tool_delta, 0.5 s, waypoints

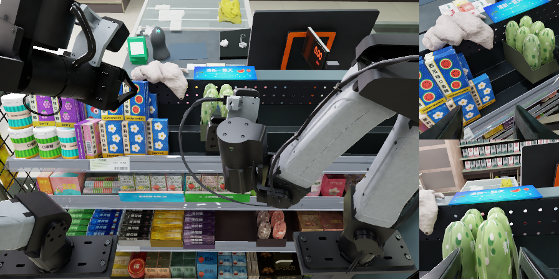R 43 407 474, -6 5 100, 99 11 6, 44. L -154 311 429, 37 62 69, 88 0 -48, 41. Camera 566, 0 72 69, 100 -1 0

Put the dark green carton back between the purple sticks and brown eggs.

R494499484505477499535 L500500500500500500499
